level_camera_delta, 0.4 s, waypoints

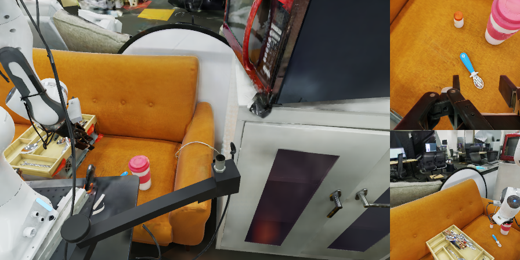R -458 735 704, 42 88 19, 40 0 -91, 53. Camera 1073, 0 68 73, 100 0 0

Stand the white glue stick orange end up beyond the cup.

R500500501501500500499
